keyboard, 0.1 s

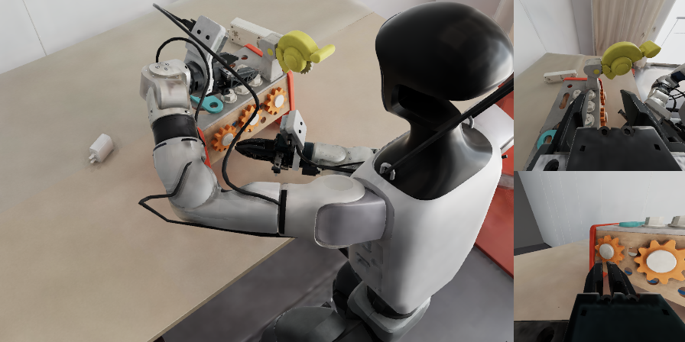R -28 673 596, -99 -2 16, 16 1 99, 7. L -24 534 658, 68 32 66, 70 0 -72, 47. Camera 780, 0 78 62, 100 0 0

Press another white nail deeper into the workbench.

R> a1 r2 w1 x1 L> d1
